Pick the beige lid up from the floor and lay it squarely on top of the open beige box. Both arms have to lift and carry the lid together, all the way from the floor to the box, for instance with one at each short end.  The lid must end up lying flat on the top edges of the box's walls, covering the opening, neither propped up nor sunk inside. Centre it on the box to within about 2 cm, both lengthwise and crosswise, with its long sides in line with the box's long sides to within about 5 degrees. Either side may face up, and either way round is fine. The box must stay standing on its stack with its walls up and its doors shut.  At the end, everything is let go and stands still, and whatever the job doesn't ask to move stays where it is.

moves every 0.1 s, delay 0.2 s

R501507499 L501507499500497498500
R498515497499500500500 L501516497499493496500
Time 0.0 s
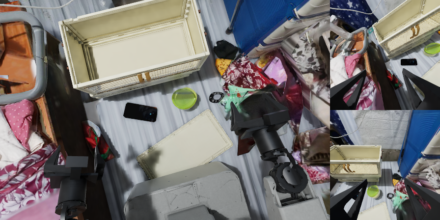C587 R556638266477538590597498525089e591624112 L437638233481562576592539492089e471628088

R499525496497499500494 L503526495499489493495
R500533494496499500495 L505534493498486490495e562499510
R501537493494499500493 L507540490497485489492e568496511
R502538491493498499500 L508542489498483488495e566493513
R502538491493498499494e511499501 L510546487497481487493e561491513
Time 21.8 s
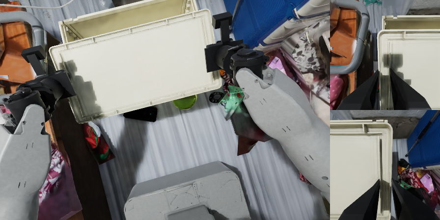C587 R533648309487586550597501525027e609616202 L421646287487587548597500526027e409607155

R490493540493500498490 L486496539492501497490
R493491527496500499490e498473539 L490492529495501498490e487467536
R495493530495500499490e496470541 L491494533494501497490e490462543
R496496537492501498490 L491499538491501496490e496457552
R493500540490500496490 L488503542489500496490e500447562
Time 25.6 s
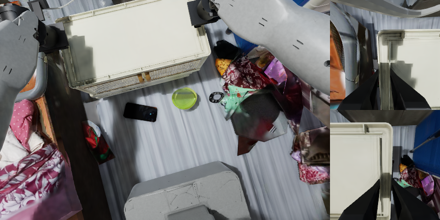C587 R526661336493597521597501525027e597576247 L414662315496598519597500524027e414570203

R499506499e497493504 L500507499
R499506499e497491505 L500508498
R500500500 L500500500
R500500500 L500500500
hold
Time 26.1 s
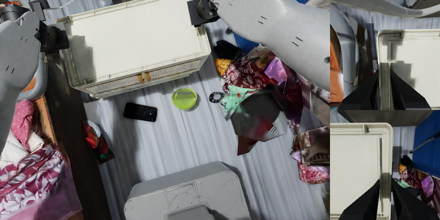C587 R526662336493597521597501525027e597573248 L414663315496598519597500524027e415571203

hold
R499501499500500500520 L500501499500500500519
R499501499500500500520 L500501499500500500519
R499501500500500500518 L499501500500500500517
R498501499
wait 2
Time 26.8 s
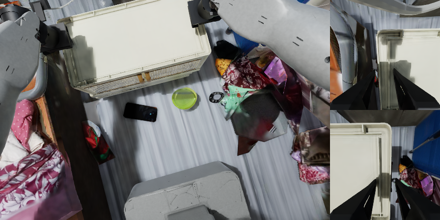C587 R526662336494597521597501525045e597573248 L414663314497598519597499524044e414570203

hold
R499491499500500500505 L499492500500500501505
R500482500500500500505 L499483500500500500505
R500467499504500502507 L502467499505500500507
R503456500509500503505 L499455498510500502505
R506452494514501505500 L497452490514500503500
R510454489517501505500 L495455483516499504500
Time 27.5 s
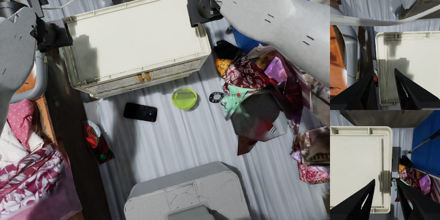C587 R525650335491595529597501525053e606569247 L416650315494596528597500523052e405567196

R510465486515500504500 L498464481515499503500e460485462
R510475487511500502500 L501472481513500502500e468487467
R507490492506500500500 L500487487506500501500
R501497496 L497496496
R498500499
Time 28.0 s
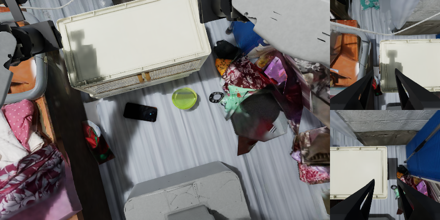C587 R529635331487587548597501524053e620565244 L416636308490589545597499524052e391562184

L502500501
hold
hold
hold
hold
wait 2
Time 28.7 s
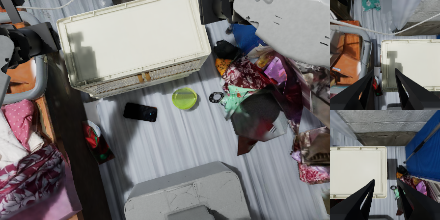C587 R529635331487587548597501525053e622565243 L415636308489588545597500524052e390561183

hold
hold
hold
hold
hold
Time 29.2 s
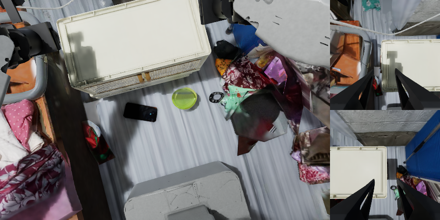C587 R529635331487587548597501525053e622565243 L415636308489588545597500524052e390561183

hold
hold
hold
hold
hold
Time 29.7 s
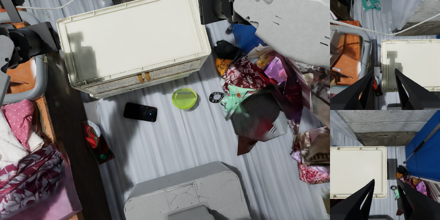C587 R529635331487587548597501525053e622565243 L415636308489588545597500524052e390561183

done
